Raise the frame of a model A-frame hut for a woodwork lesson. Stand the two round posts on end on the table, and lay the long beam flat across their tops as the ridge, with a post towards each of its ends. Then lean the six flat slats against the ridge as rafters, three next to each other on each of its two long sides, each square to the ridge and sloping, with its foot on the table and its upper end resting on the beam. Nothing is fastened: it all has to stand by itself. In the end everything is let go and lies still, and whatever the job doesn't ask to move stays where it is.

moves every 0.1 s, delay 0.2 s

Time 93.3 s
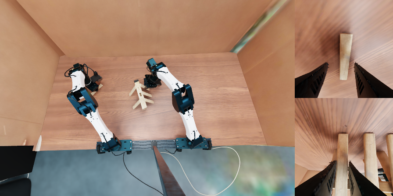C571 R488711347453587488527502404024 L386723350500600501578501437056

L505512493497501498500
L504509493
L504508494
L504508494
L504508494
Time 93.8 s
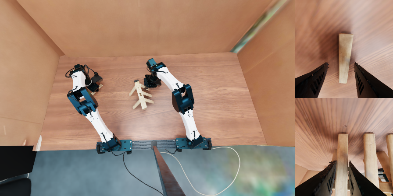C571 R488712347453587488527502404024 L387725350500600500578500437056

L503506495
L502504497
L502502499
hold
hold
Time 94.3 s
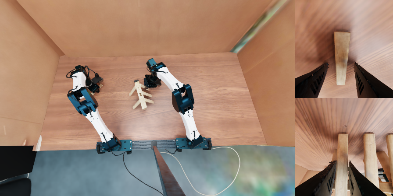C571 R488712347453587488527501404024 L387727348501600498578498437056

hold
hold
R501500500500499500526 L500499500500500500460
R501500500500499500526 L500499500500500501460
R500500500500499500520 L500499500500500501466
L500499500500500501477
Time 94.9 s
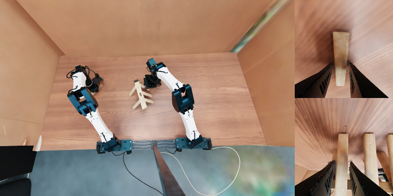C571 R488712347453587488527501404038 L388728348502600498578498437029

R503491501502500499500 L499493502502500501477
R506482502504500497500 L498486503503500502477
R512466504508501495500 L500470504505501501490
R516448507513501494500 L503455504507501501490
R515432510515501496500 L511449502509503498490
